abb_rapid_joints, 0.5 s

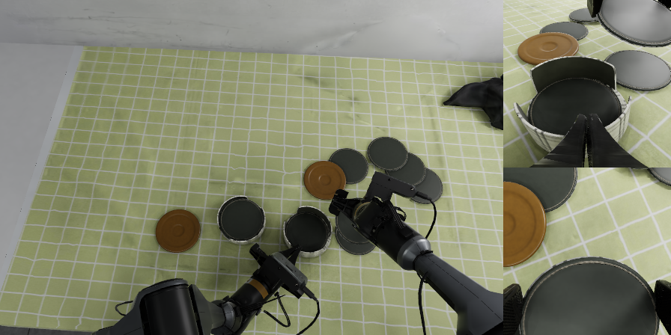R joints 29 91 -52 -30 43 72, 318 -198 91, 40 -17 -90, -38 -92 0, 96. L joints -69 114 -32 -32 -60 6, 233 -54 45, 71 -62 -34, -65 -76 1, 0. Camera 17 44 931, 43 1 -90, 5 -100 1
T_ROB_R: MoveAbsJ [29.4,90.7,-52.3,-29.9,43.4,72.4], vmax, fine, tool0;
T_ROB_R: g_MoveTo 96.3;
T_ROB_L: MoveAbsJ [-69.3,114.0,-32.2,-31.8,-60.3,6.0], vmax, fine, tool0;
T_ROB_L: g_MoveTo 0.0;

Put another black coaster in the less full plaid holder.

T_ROB_R: MoveAbsJ [40.2,94.5,-55.0,-36.9,40.2,74.9], vmax, fine, tool0;
T_ROB_R: g_MoveTo 91.6;
T_ROB_L: MoveAbsJ [-69.5,115.8,-31.7,-31.8,-56.7,5.7], vmax, fine, tool0;
